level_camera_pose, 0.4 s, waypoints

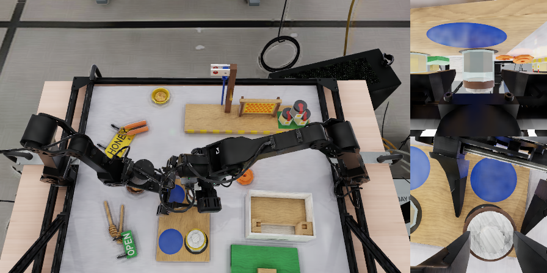R -14 889 254, -34 94 -4, -13 0 99, 36. L -35 945 255, 92 38 -13, 14 0 99, 80. Camera 1000, 1 90 43, 100 -1 0
R496722313466594496487500599036 L491736314592538487514500599080

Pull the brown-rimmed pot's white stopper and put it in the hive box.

R496724314466594496487499599036 L494737313
